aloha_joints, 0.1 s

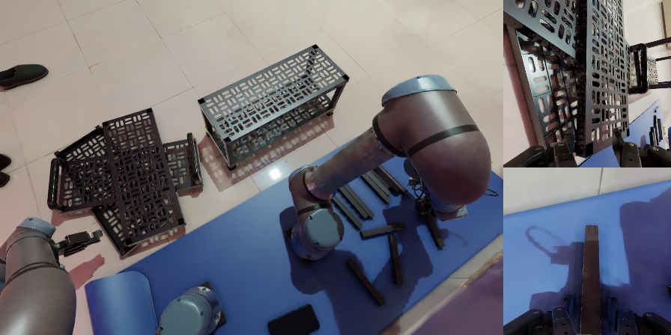R joints -20 -69 125 -145 -121 -88, -158 -673 22, -47 18 -86, 35 94 0, 45. L joints 122 -73 112 -96 -135 232, 369 403 123, 3 -81 -59, -9 -59 80, 48. Camera -2 24 1003, 34 -20 -92, -51 -86 0
[2.134, -1.266, 1.959, -1.670, -2.350, 4.047, 0.55, -0.348, -1.197, 2.176, -2.533, -2.107, -1.537, 0.52]

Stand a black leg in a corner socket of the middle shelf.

[2.134, -1.266, 1.959, -1.670, -2.350, 4.047, 0.56, -0.348, -1.197, 2.176, -2.534, -2.107, -1.537, 0.47]
